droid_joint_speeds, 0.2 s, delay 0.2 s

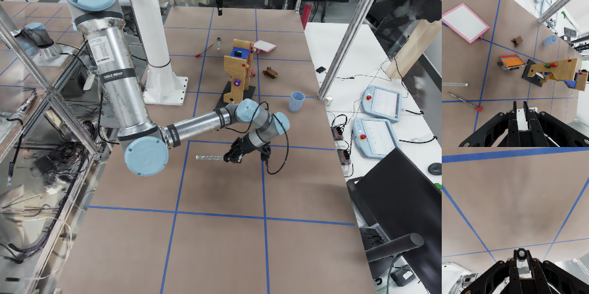R joints 64 -74 92 -136 138 1, 414 -583 137, -62 -3 -78, -7 -99 9, 25. L joints -52 -82 -138 -116 -132 -81, 327 323 345, 9 -45 -89, 17 -87 46, 19. Camera 414 -1141 1008, -3 58 -82, 100 6 0

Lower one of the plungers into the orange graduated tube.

[0.07, 0.38, 0.25, -0.35, -0.14, 0.66, 1.00, 0.00, 0.00, 0.00, 0.00, 0.00, 0.00, 0.79]
